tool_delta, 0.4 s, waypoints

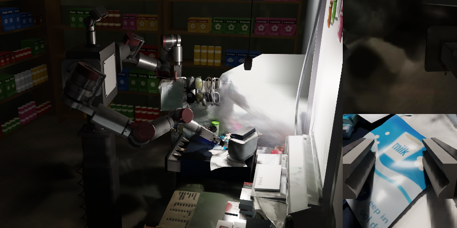R 274 804 1755, 75 56 35, 43 0 -90, 41. L 44 705 2240, 2 100 -3, -11 -2 -99, 82. Camera 832, 0 34 94, 100 0 0

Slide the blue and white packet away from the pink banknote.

R482516477529500482501 L500500500
